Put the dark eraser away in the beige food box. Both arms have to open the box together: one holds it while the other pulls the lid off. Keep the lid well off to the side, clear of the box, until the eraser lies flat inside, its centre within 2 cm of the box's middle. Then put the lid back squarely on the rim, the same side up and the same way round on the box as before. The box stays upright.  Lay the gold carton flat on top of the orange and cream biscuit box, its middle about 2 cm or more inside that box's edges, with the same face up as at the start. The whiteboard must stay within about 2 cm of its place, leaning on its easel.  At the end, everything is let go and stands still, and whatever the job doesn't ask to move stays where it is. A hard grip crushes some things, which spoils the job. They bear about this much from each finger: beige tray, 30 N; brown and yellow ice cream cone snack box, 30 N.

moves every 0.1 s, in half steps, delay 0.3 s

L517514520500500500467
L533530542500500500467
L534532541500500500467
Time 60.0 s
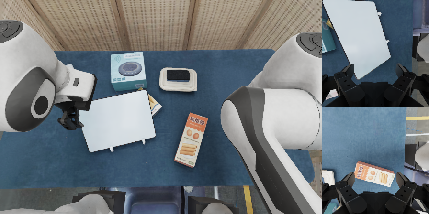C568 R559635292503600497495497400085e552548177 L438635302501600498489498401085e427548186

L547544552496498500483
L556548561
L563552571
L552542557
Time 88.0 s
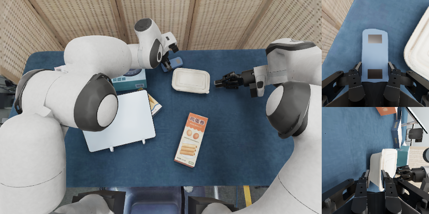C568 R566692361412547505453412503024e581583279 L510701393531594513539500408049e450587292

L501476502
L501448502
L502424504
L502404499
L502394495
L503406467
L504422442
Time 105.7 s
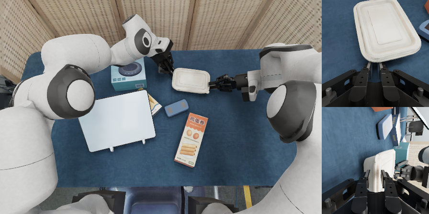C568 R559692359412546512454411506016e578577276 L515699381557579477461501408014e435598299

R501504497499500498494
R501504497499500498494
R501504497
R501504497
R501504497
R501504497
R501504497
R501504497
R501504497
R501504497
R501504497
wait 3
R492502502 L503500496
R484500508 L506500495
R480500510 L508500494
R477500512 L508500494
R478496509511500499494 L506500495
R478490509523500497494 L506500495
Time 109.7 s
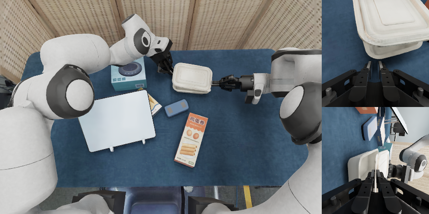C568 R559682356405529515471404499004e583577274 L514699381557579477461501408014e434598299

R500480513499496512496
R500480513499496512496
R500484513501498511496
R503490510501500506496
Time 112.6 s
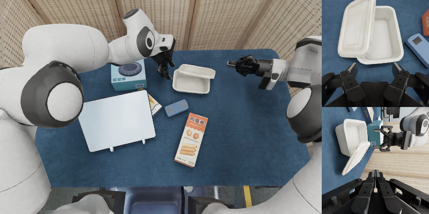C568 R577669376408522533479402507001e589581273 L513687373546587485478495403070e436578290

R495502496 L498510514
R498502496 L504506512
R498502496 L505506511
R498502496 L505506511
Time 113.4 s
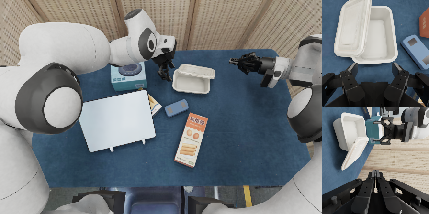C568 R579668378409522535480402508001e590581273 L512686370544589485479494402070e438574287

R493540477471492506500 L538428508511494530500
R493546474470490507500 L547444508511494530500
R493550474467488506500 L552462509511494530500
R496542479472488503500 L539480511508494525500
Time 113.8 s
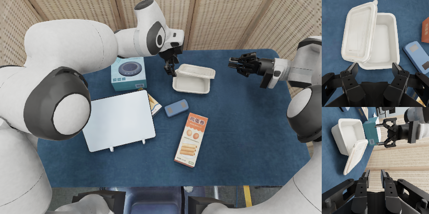C568 R578669377408521534484403518024e590582274 L517679372538592489482495402070e442573285

R497546481471488504500 L554484513510494524500
R497546481471488504500 L560488516510494524500
R498542483474488502500 L553492520509494522500
R497548481471488504500 L538498521506496515500
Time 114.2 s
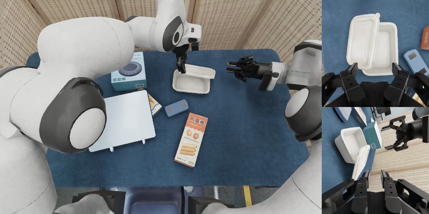C568 R577674374407521530489406531024e591584275 L526671372526596494484498401070e450571281

R496552479464486505500 L517502520505496511500
R492554480466486504500 L498506523504496507500
R490556485472486503500 L490506521504496507500
R489552488478488500500 L492504515504496507500
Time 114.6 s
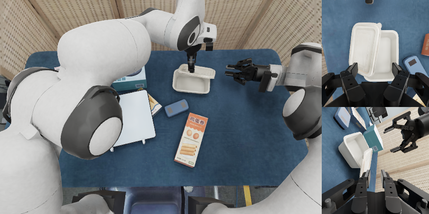C568 R576678372405520526494411545024e592587276 L536668371518598497485499401070e457574281

R487546493486488498500 L496500513503498505500
R488540495491490496500 L500500509
R489534497493490495500 L503500505
R489532497495490494500 L504502503
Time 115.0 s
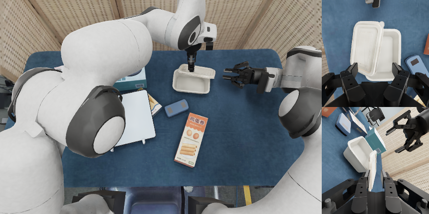C568 R575683370404519522497417556024e592591278 L535669373517599497485500401070e458575281

R490532498495490496500
R491532500497492495500
R496530500497492495500
R498528501497492495500
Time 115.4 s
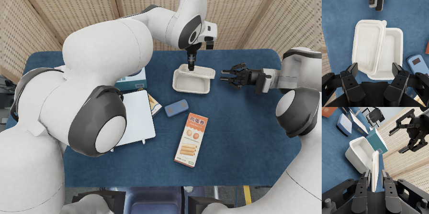C568 R573685370404518521497418557024e592593279 L535669374515599498486500401070e458576282

R500524500497492495500
R500522500497492495500
R500522500497492495500
R500522500497492495500
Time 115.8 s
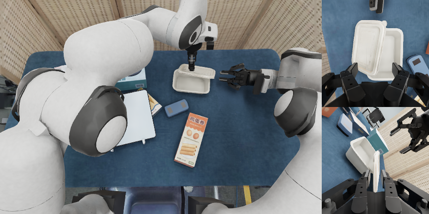C568 R572686370404518520497418557024e591594279 L535669374515599498486500401070e459576282

R500520500497494495500
R502516499497496495500
R501510497
R503502496
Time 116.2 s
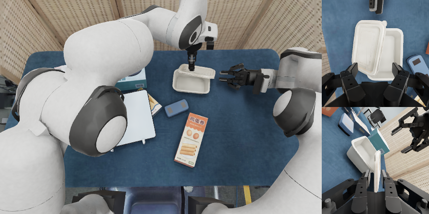C568 R572687370404519519495418558024e591594280 L535669374515599498486500401070e459576282

R502498499
R502496499
R501496497
R499496498
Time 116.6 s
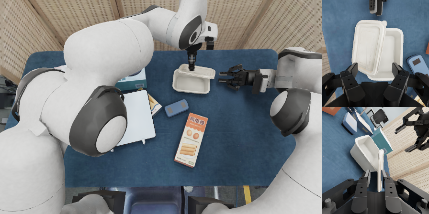C568 R572690370404521517492419558024e591596281 L535669374515599498486500401070e459576282

R499496498
R499496498
R499496498
R499496498
R499496498
R489496501
R481496503
R475496504
R473496505
R474496507
R474498507
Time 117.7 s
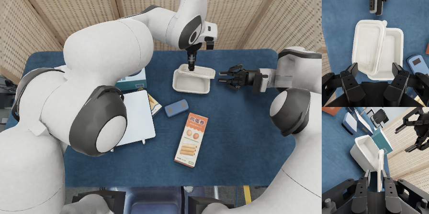C568 R571690370404521516492419558024e591596281 L535669374515599498486500401070e459576282

R481498507
R481498507
R482498509
R486496507
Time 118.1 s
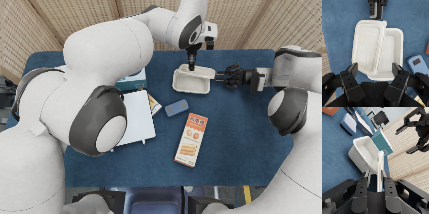C568 R568690370403521515491419558024e590596281 L535669374515599498486500401070e459576282

R490496507
R492496506
R495496507
R495496507
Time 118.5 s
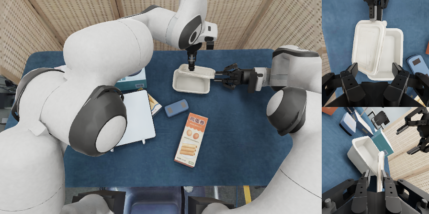C568 R566690371403521514491419558024e589596282 L535669374515599498486500401070e458576282

R495496507
R494494505
R496494505
R500494504
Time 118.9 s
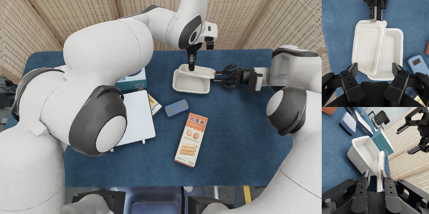C568 R566690371404522515491419558024e589596282 L535669374515599498486500401070e458576282

R502498504
hold
hold
hold
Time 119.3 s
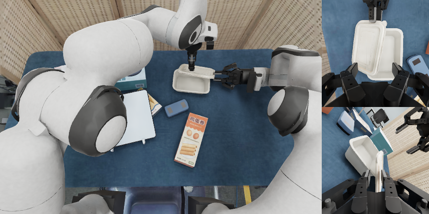C568 R565689371404522516492420559024e588594281 L535669374515599498486500401070e458576282

hold
R503502501501498502476
R503502501501498502476
R503502501501498502477
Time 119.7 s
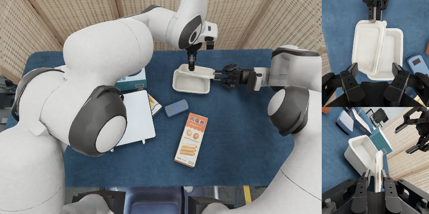C568 R565689372404522517492419559024e588594281 L535669374515599498486500401070e458576282

R503502501501498502492
R501504497501498502494
R501504497501498502494
R501504497500498500494
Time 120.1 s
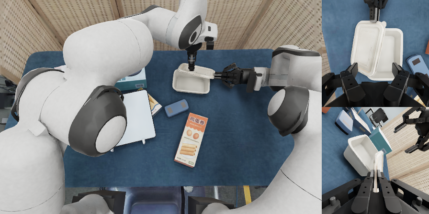C568 R565689372404521518493419559006e588594281 L535669374515599498486500401070e458576282

R501504497
R501504497
R501504497
R502504499
R502504499
R502504499
R501504497
R501504497
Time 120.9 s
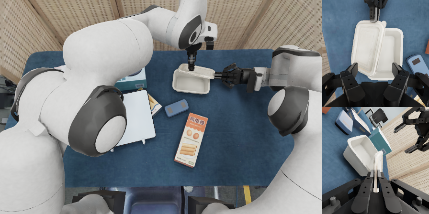C568 R565689372404521517493419559006e588594281 L535669374515599498486500401070e458576282

R501504497
R501504497
R501504497
R499504498
R499504498
R499504498
R499504498
R499504498
R499504498
R499502498502500499494
R499498498
R499492498508498498494
R499486498513498498494
R499480498523498497494
R499472498531498495494
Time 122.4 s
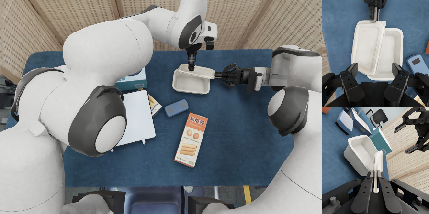C568 R566689372404521517493419558006e589595281 L535669374515599498486500401070e458576282

R499464498538498494494
R499458498542500494494
R497452499546500494494
R496448500549500495494
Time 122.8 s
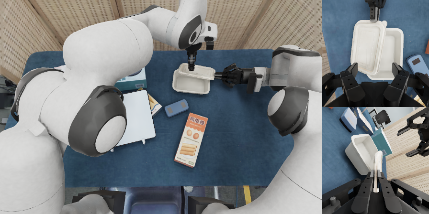C568 R566689372404521517489413548006e589594281 L535669374515599498486500401070e458576282

R496446500549502495495
R494446501546502497495
R494448501539504498495
R494450501535504498495
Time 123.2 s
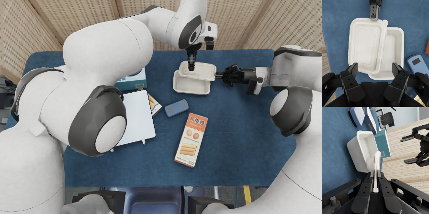C568 R566688371404521518485406530005e589594280 L535669374515599498486500401070e458576282

R492456502524506499496
R493460504514508502496
R493462504508508503496
R493464504506508504496
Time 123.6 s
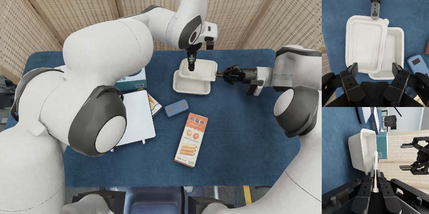C568 R566685371404520519481402508005e590591279 L535669374515599498486500401070e458576282

R494464505506508504496
R494464505504508503496
R494466505504508503496
R495474503502508504496
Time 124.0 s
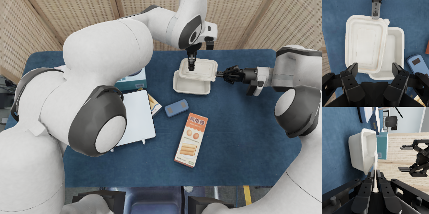C568 R566684370404520519481402504004e590590279 L535669374515599498486500401070e458576282

R496486500501506502496
hold
R500504500
R501506502
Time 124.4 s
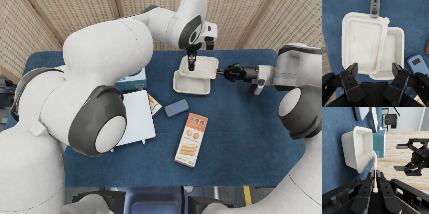C568 R566680371404519522481402503004e590587277 L535669374515599498486500401070e458576282

R502504504
R503504505
R503504505
R503504505
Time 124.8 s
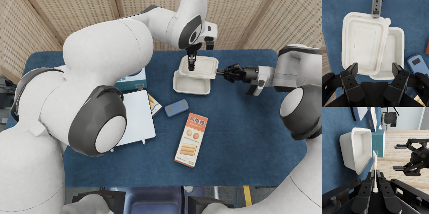C568 R565679370405518524482402504004e589586277 L535669374515599498486500401070e458576282

R503504505
R503504505
R503504505
R506496508501500502496
R511490508501502502496
R520482512499506503496 L493500481500488504500
R528476515498510501496 L485500463499480507500
R541474522498514501496 L473500435499466512500
R549474526496516500496 L466496416500456513500
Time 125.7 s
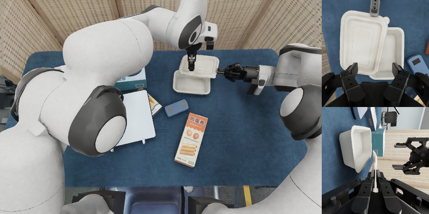C568 R566679371405518524482402503004e589586277 L535669374515599498486500401070e458576282

R558476529494520501496 L457492403500452518500
R560480530494522501496 L452488399500450518500
R563488531494522501496 L448490399500450518500
R560492530494522501496 L446494400500450518500
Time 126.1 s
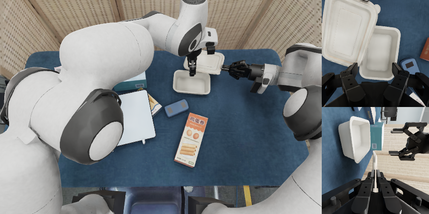C568 R572676375407517532482402502004e591586276 L534671367512599499501498400070e458571278

R542496521492514502496 L458496427503462514500
R541500524492514502496 L461510432504470512500
R546502528493516504496 L462522434504476512500
R537504524495514503496 L467522449505482509500
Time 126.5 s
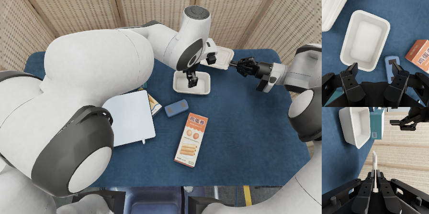C568 R582675380411517542482402504004e593586274 L528671352505600499524497403070e457561268

R540506525495514503496 L470532450504488507500
R540508525495514503496 L473534456505492506500
R537508524493512504496 L475530461505494506500
R531506520493510504496 L478528466505496506500
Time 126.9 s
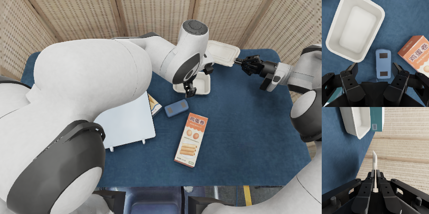C568 R588675383414518549483402505004e595587274 L524674343502600498535497406070e456557263

R524504517493508504496 L483520471505496504500
R519502515495506503496 L485516479505498504500
R514502513495504503496 L486510482505498504500
R510502511495504503496 L488506486505498504500
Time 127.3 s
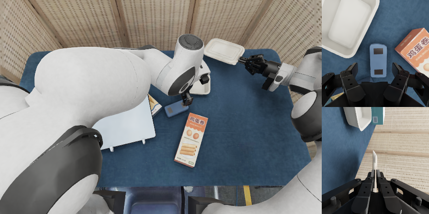C568 R594676386418518554483402507004e596588274 L522681336502600498536498407070e455556261

R510502511495504503496 L492504488506498504500
R509502509495504503496 L493504490506496504500
R512502510495504503496 L495500494506496504500
R517502511495504503496 L496496497505498504500
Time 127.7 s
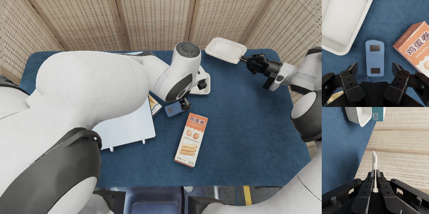C568 R596676387419518556483402507004e596589274 L520684333501600498536497407070e455555261

R514502509493504504496 L496492502505498504500
R511502508493502504496 L498490505505498504500
R505502506495502503496 L498490505505498504500
R503502505495500503496 L498490505505498504500
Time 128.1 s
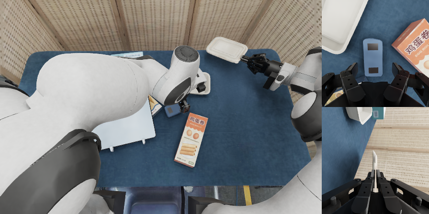C568 R597676388420518557483402507004e597589274 L519685331502600498536498407070e455555260

R500502504495500503496 L499492503505498504500
R500500504495500503496 L499494503
hold
hold
